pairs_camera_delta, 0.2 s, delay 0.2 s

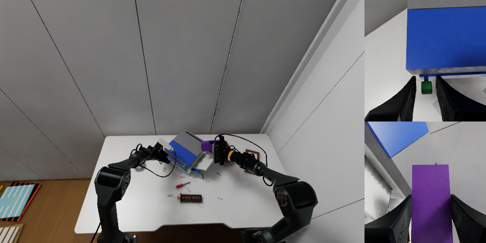R 165 141 930, -58 -18 80, -7 -96 -27, 50. L -105 197 1009, 38 14 91, 78 48 -40, 26. Camera 985, 2 -67 -74

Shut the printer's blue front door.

R: position x=+0 y=+0 z=+0 grip=-11 | L: position x=-13 y=+2 z=-26 rotation rx=-0.1 ry=-2.1 rz=+0.7 grip=+6
